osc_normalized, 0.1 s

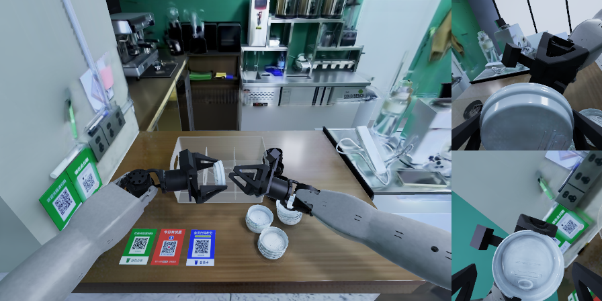R 621 32 225, 19 93 31, 59 14 -80, 89. L 615 74 226, 21 -98 -3, -93 -19 -31, 80. Base. Camera 155 60 635, 81 0 -58, 0 -100 0

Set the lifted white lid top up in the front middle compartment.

[-0.028, -0.032, 0.001, -0.102, -0.031, 0.000, -1.00, 0.045, 0.002, 0.011, 0.093, 0.008, 0.003, -0.66, 0.001, 0.001, 0.002]
